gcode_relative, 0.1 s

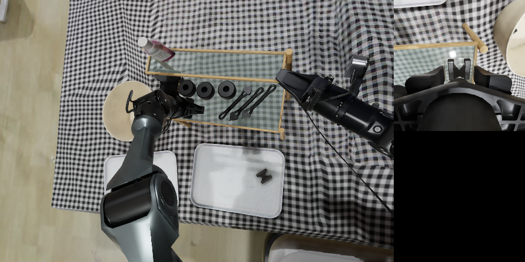R 483 223 367, 51 86 -1, 0 1 100, 9. L 452 501 199, 21 8 -97, 10 99 11, 48. Camera 296 211 931, 11 31 -95, 8 -95 -30

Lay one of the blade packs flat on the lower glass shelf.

T1 G91 G1 X0.0 Y0.0 Z0.0 A0.0 B0.0 C0.0 S0.0
T2 G91 G1 X1.2 Y0.3 Z-2.0 A0.4 B-0.4 C0.1 S37.4
